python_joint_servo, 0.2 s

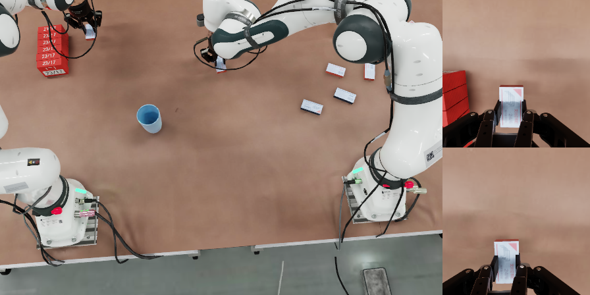R joints 29 42 19 -94 -17 133 48, 471 -35 57, 0 0 -100, 14 -99 0, 30. L joints 0 34 -9 -103 11 135 -18, 648 457 70, -1 4 -100, 5 -100 -4, 35. Camera -277 4 1184, 34 -2 -94, -8 -100 -1
right.servo_j([0.513, 0.730, 0.326, -1.640, -0.291, 2.324, 0.834])
right.gripper.move(0.030)
left.servo_j([0.005, 0.599, -0.157, -1.793, 0.200, 2.357, -0.308])
left.gripper.move(0.035)

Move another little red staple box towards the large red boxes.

right.servo_j([0.587, 0.879, 0.305, -1.405, -0.284, 2.238, 0.899])
right.gripper.move(0.000)
left.servo_j([0.074, 0.645, -0.169, -1.762, 0.162, 2.384, -0.217])
left.gripper.move(0.000)
